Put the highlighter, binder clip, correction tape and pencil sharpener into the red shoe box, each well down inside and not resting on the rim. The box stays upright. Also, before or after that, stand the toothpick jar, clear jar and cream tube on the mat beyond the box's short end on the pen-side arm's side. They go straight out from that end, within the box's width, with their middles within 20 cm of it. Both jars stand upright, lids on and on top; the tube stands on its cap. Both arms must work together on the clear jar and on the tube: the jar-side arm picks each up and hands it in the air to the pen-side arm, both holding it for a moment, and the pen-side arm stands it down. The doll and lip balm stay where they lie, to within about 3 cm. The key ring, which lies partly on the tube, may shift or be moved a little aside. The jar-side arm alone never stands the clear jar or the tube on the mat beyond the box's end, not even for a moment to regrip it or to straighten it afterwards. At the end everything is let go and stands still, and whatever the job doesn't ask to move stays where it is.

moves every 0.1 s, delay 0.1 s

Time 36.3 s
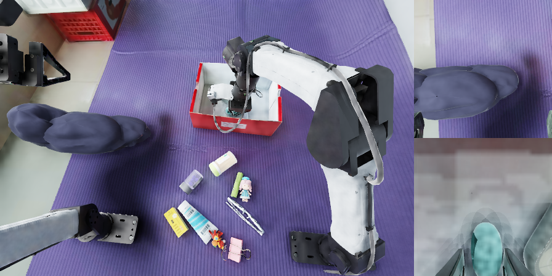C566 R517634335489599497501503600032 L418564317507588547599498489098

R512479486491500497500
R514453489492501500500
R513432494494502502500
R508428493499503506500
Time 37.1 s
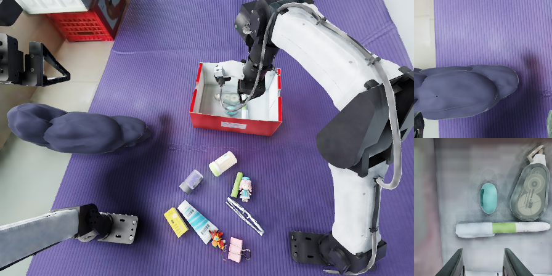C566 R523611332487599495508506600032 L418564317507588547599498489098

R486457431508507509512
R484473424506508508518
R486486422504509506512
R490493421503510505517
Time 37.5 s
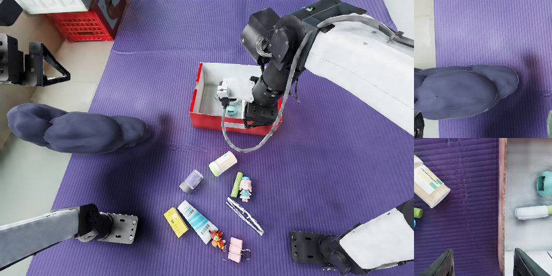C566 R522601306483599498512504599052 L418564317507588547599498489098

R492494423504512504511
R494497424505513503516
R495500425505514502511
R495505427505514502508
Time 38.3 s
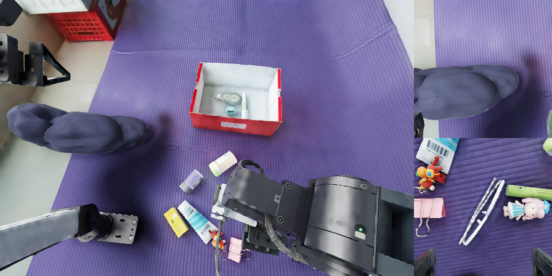C566 R519607248485599500519503598077 L418564317507588547599498489098

R489521445502506507500
R492520465502503505500
R496517478502500503500
R495509493501501503500
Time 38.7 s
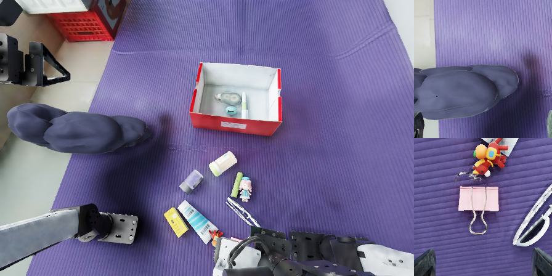C566 R520615229486599500516502599077 L418564317507588547599498489098

R495503499502501503500
R494498501502501504500
R495497501502501504500
R495497502502500503500
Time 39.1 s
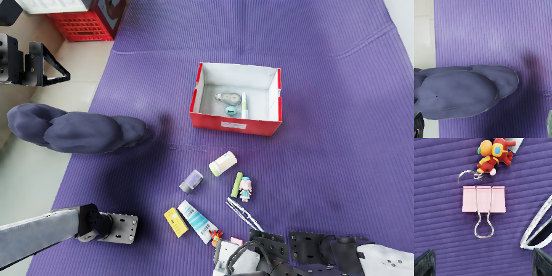C566 R520617228486599500517502598077 L418564317507588547599498489098

R495497502502500503500
R496497502502500503500
R496497502502500503500
R496497502502500503500
R483506502502500507500
R471515503502500511500
R472530503502501509500
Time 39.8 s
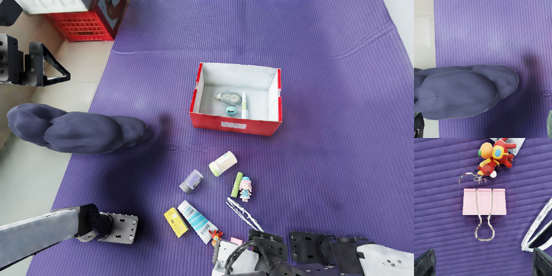C566 R519619228485599500518503598077 L418564317507588547599498489098

R476537504502501508500
R482531504502501507500
R486523504502500506500
R489514504502500505500
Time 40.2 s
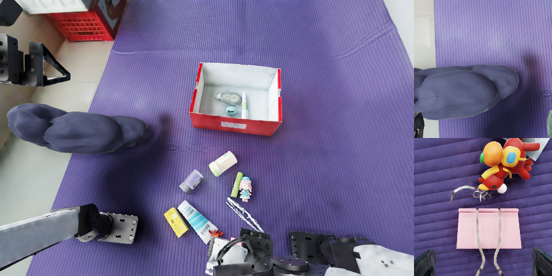C566 R516632228486599500518502598077 L418564317507588547599498489098

R494511504502500503500
R496506504502501502500
R496502504502501503500
R494498504502500504500
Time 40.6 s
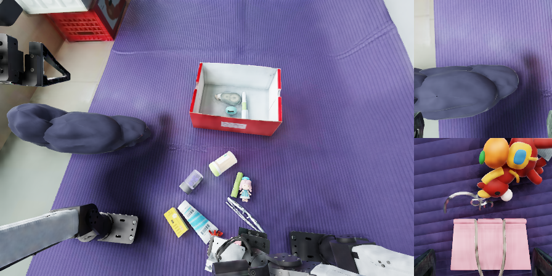C566 R516636228486599500518502598077 L418564317507588547599498489098

R495498504502500503500
R495497504502500503500
R495497504502501503500
R495497504502501503500
R495497504502500503500
R495497504502500503460
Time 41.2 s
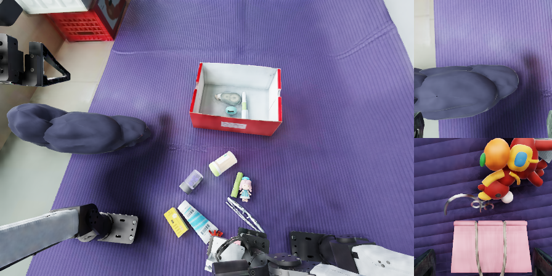C566 R516636228486599500518503598077 L418564317507588547599498489098

R495497504502500503460
R495497504502500503460
R495497504502500503460
R495497504502500503460
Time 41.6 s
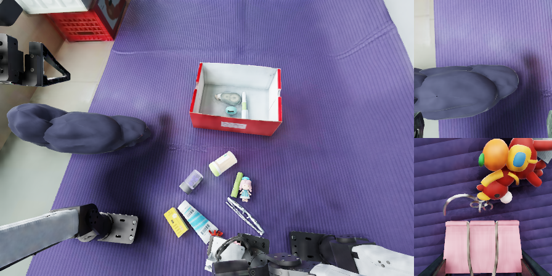C566 R516636228486599500518502598050 L418564317507588547599498489098

R495497504502500503460
R504488506502498499490 L505504493500503503500
R514479509501495495490 L511508485500506505500
R512459519500492496490 L523518472499518510500
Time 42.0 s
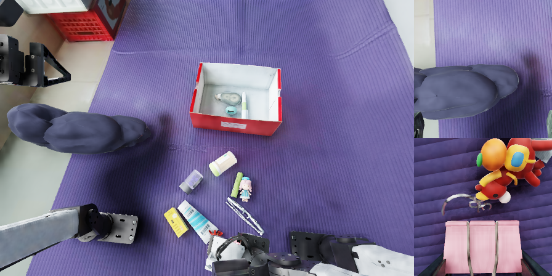C566 R517636229487599501518502598050 L419565316507588546599498488098

R506442528499490499490 L531523464498528515500
R496441544499492502490 L535528461497534517500
R495449556499494503490 L534530463496536518500
R496462567499505502490 L533532466496535518500
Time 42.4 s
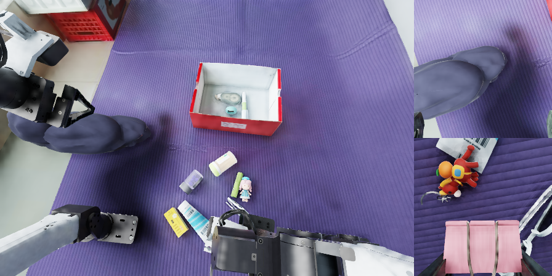C566 R516620242486599501518501598050 L432573304511591541591508459098

R495469572500515502490 L533532467496535517500
R493473573500524503490 L535532468496534517489
R491474574501530504490 L535532468497534516489
R491475575501533504490 L537532468497535515487
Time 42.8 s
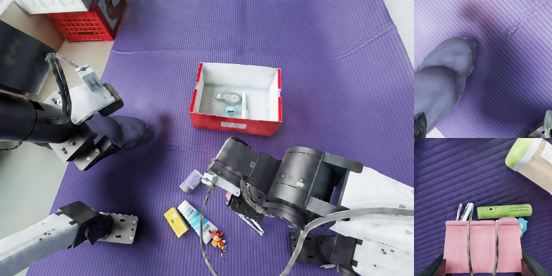C566 R515612267486599505539501592050 L446585290511595530564516425091

R491475575501536504490 L537531467497535515493
R491476576502537504490 L539530466497536514489
R492477575502538503490 L541531465497537514492
R492479577503538503490 L540531464497537514489
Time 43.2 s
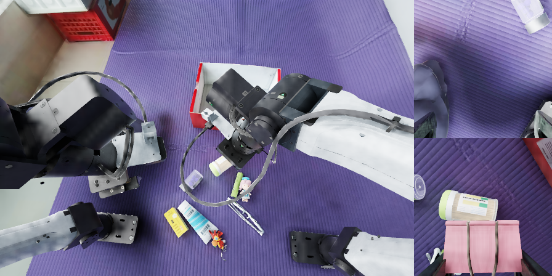C566 R512606293485598511570503571050 L460595276508598520524518404076

R493481578503539504490 L540529463496538514492
R490488582505538506490 L539529461496539514494
R488494584507538507490 L538529460496539514500
R486511579508537508490 L538527459495539514500
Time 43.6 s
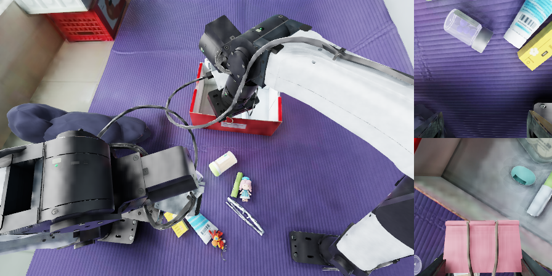C566 R508602320486597519591505541050 L473605262500599513479513403066

R486525574509536509490 L539525459495539513500
R489542555508531508490 L540525461495535511500
R490551544508527508490 L538526461495531510500
R492545527507517505490 L525522472497519508500
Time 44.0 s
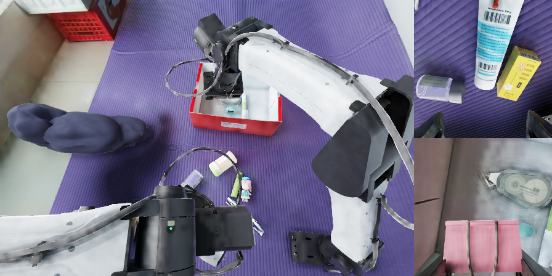C566 R505615338489596526599509510050 L486615248491599511442504419066

R495540516505509503490 L512518481499509507500
R498527508503504501490 L501509491500503505500
R501517504502502500490 L498503496500501503500
R500506505503501500490 L497500499
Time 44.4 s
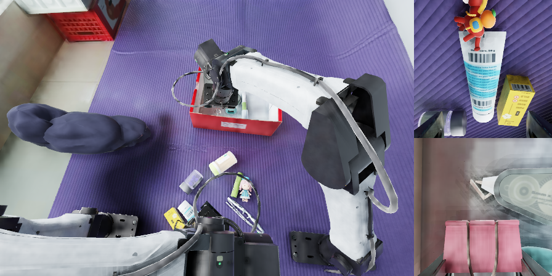C566 R505628340491596526600510501050 L491621242487599511432499427066

R500502505503501500490 L497499499
R499499506503501500490 L497499499
R499499506503501500490 L496499499
R500499506503501500490 L496499499
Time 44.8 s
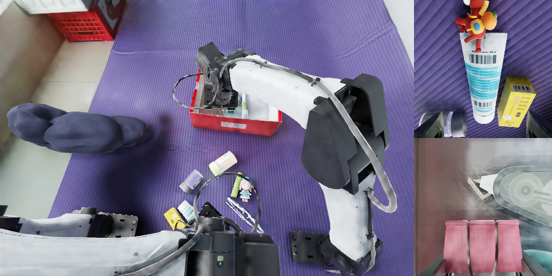C566 R505630340491596527600510501050 L491621242487599511432499427066

R500499506503501500490 L496499499
R500499505503501500490 L496499499
R500499505 L496499499
R500499505 L496499499
R500498505 L496499499
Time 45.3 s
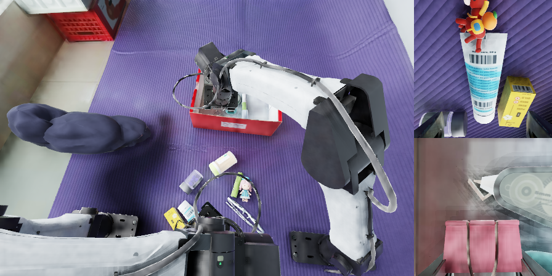C566 R505630340490596527600510501050 L491621242487599511432499427066

R500498505 L496500499
R500498505 L497501500
R500498505 L498501500
R500498505 L498501500
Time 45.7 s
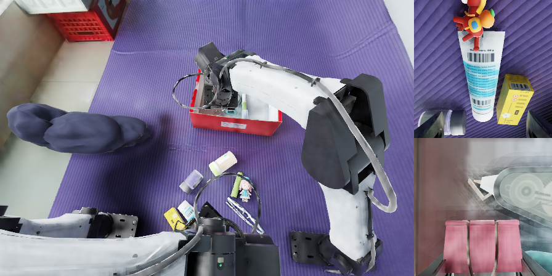C566 R505630340490596527600510501050 L490620242486598511432499427066

R500498505 L498501500
R500498505 L498501500
R501499503 L498501500
R500499502
hold
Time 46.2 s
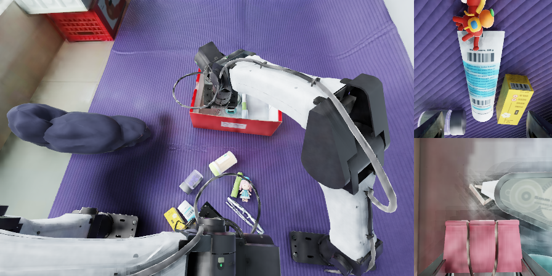C566 R505630341490595528600510500050 L490621242486598511432499427066

hold
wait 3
R500499501500500500515 L507512502499501498500
R500499500500500500515 L514523505499502495500
R500499500500500500514 L511535506499502496500
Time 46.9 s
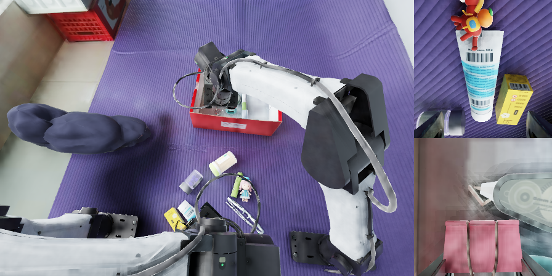C566 R505630341491595529600510500057 L491622242486598511432498427066

L505541507500502497500
L501534507
L501526506500501498500
L503519506
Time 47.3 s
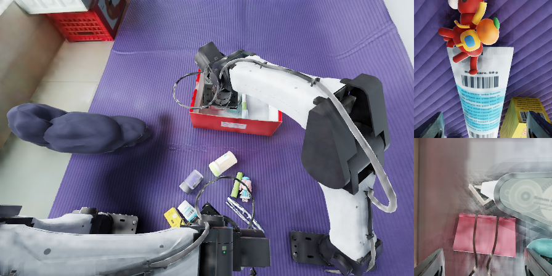C566 R505630341491595529600510500063 L490632243485598511431498427066

L502518506
L497518506500500500500
L494516506500500501500
L496511505
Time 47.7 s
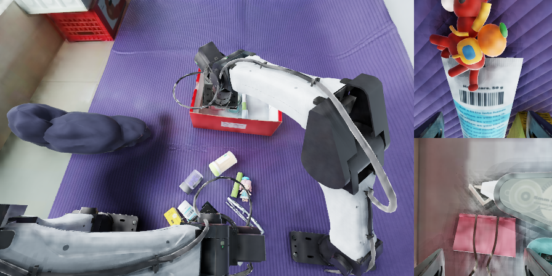C566 R505630341491595529600510500063 L490637243485598511431498427066

L497507505
L498505504
L498505504
L498504504
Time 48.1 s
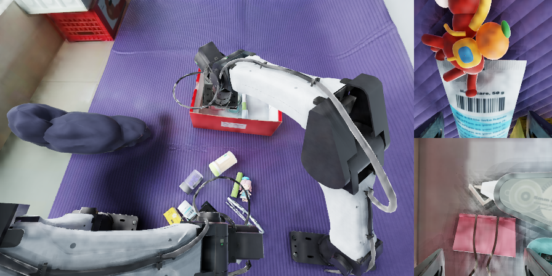C566 R505630341491595529600510500063 L489638243485598510432497427066

L498504504
L498504504
L498504504
L498504504
L498503504
L498502503
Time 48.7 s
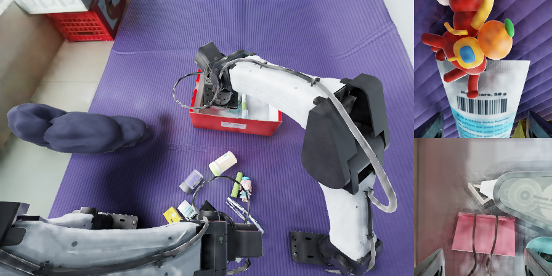C566 R505630341491595529600509500063 L489639244485598510432497427066

L499501502
hold
hold
L499500501501501500460
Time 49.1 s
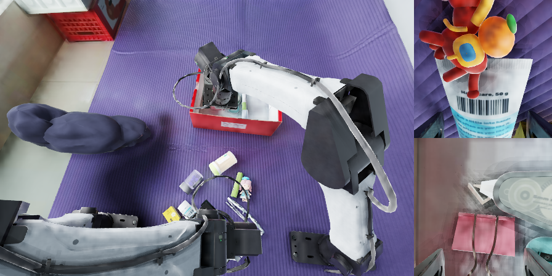C566 R505630341491595529600509500063 L489639244485598510431497427066

L499500501501500500460
L499500501501500500460
L500500500500500500460
L500500500500500500460
